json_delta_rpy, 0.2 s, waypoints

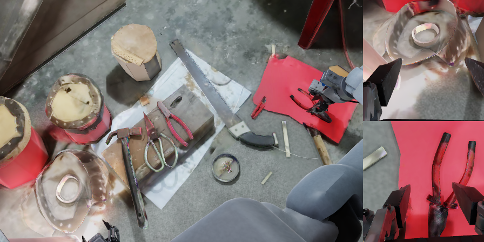R 251 -673 73, 22 11 -97, 46 -89 0, 53. L 309 212 197, 79 7 -60, 9 -100 0, 74. Camera 88 35 1452, 27 -19 -95, -57 -82 0

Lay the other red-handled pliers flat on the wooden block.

{"right": {"position": {"x": -2.2, "y": -4.7, "z": -0.9}, "rotation": {"roll": 0.0, "pitch": 0.0, "yaw": 0.4}}, "left": {"grip": 0.74}}
